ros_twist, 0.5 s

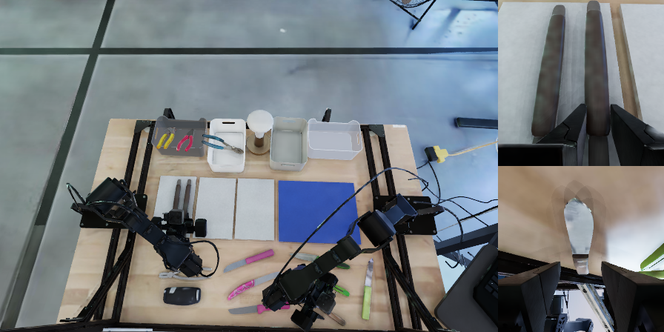R -300 -209 15, -42 -58 -69, 81 -59 0, 44. L -12 257 23, 77 -1 -64, -2 -100 -1, 17. Camera -290 25 1024, 43 1 -90, 2 -100 0

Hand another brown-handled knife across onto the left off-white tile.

right_twist: {linear: {x: 0.000, y: -0.001, z: -0.006}, angular: {x: 0.00, y: 0.00, z: 0.02}}
right_gripper: {position: 0.000}
left_twist: {linear: {x: 0.000, y: 0.000, z: -0.005}, angular: {x: 0.00, y: 0.00, z: 0.01}}
left_gripper: {position: 0.032}
